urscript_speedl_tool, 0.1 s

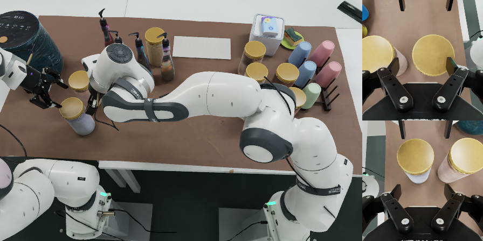R -331 877 512, -50 87 6, 11 -1 99, 82. L -435 873 529, 57 82 -5, -11 1 -99, 82. Camera 1077, 0 90 44, 100 0 0

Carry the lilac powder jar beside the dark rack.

speedl(in_tool([0.023, -0.013, 0.013, 0.00, 0.00, 0.00]), a=5) # right
rq_move(16) # right
speedl(in_tool([-0.022, 0.018, 0.003, 0.00, 0.00, 0.00]), a=5) # left
rq_move(16) # left
